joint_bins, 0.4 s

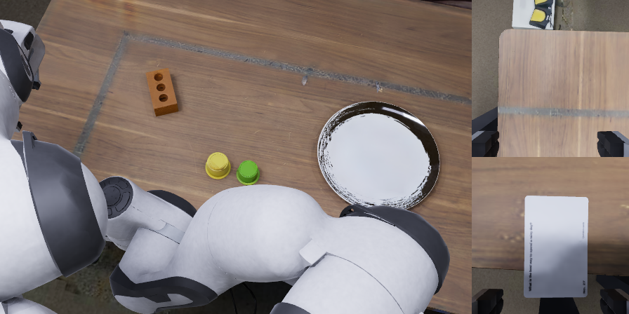R joints 46 44 17 -107 -24 147 121, 280 301 17, 0 -3 -100, 5 -100 3, 78. L joints 0 10 34 -130 -9 138 -4, 439 552 204, 0 0 -100, 100 0 0, 77. Camera 76 66 1042, 38 9 -92, 24 -97 0

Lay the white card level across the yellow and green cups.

129 132 125 130 127 131 128 255 128 128 128 128 128 128 128 255
